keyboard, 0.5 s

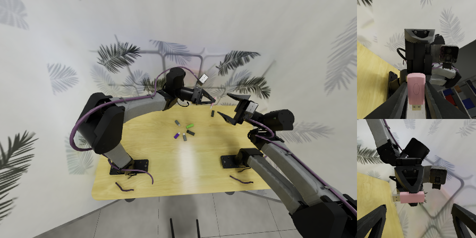R 210 342 263, -90 -16 40, 42 -56 72, 79. L 158 348 286, 96 3 -29, -14 -83 -54, 19. Camera 645, 2 88 48, 100 -3 0

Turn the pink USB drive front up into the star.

R> d16 f55 w113 k20 e15 l11 L> d16 f108 w59 k8 q21 j27 x7
